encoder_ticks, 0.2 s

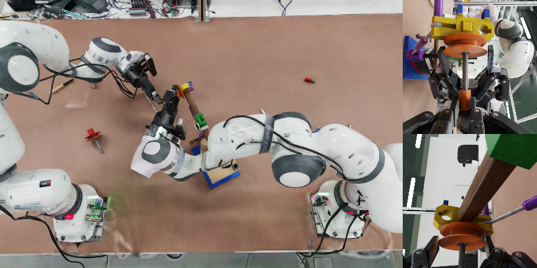R joints 66 62 23 -65 -100 74 -148, 396 117 208, 94 -33 -7, -9 -5 -100, 64. L joints 8 41 -24 -106 -50 80 53, 365 187 209, -74 -67 0, 1 -1 100, 15. Camera -85 18 1042, 34 0 -94, -1 -100 -1
2802,2756,2312,1314,914,2891,366,64,2133,2519,1776,845,1473,2962,2656,15

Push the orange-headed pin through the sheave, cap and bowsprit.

2802,2756,2312,1313,915,2888,366,23,2131,2524,1776,854,1473,2961,2649,0
